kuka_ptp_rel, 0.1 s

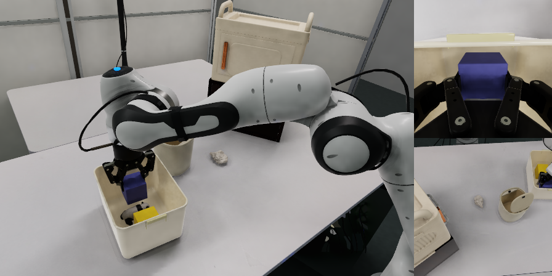R joints 32 40 7 -70 -7 107 44, 586 442 84, -2 -3 -100, -5 -100 3, 58. Camera -14 634 674, 67 -49 -56, -54 -84 9

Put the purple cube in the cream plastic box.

PTP_REL {A1 0.00, A2 0.20, A3 -0.01, A4 -0.42, A5 -0.05, A6 0.60, A7 0.07}
GRIP(18.2)
